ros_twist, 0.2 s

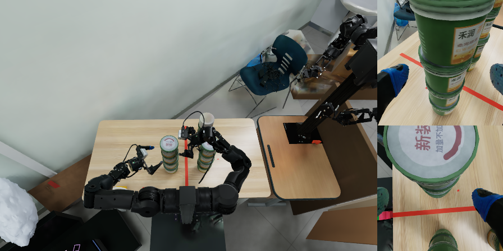R 299 26 357, 5 70 -71, 100 -8 -2, 94. L 268 151 312, 50 -82 -26, -85 -52 1, 94. Camera -153 18 1322, 51 -3 -86, -3 -100 2

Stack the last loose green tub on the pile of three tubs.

right_twist: {linear: {x: 0.001, y: 0.000, z: -0.003}, angular: {x: 0.00, y: 0.00, z: 0.00}}
right_gripper: {position: 0.095}
left_twist: {linear: {x: -0.001, y: -0.003, z: 0.001}, angular: {x: 0.00, y: 0.00, z: 0.00}}
left_gripper: {position: 0.095}
